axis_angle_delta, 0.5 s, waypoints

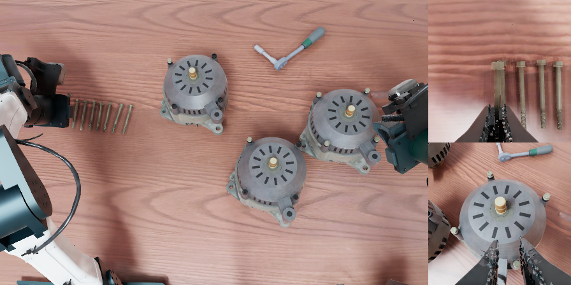R 305 -222 201, 60 46 -65, 58 -81 -4, 18. L 390 411 48, 42 -7 -91, -9 -100 4, 3. Camera -3 1 921, 35 8 -93, 5 -100 -7

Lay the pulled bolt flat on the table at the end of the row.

right position: -0.2 -1.2 -0.9; rotation: -0.32 -0.18 -0.93 3.7; gripper: 1.8
left position: 0.5 1.3 -2.3; rotation: 0.90 0.30 0.32 1.9; gripper: 0.0
